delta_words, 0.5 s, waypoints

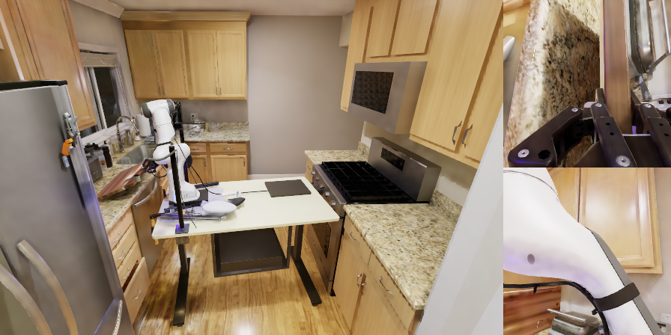R -866 769 1776, -67 37 -65, -45 -89 -4, 25. Camera 893, 0 38 92, 100 0 0

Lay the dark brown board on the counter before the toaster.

R right 12 down 51 near 12 tipnear 2 tipleft 4 open 22
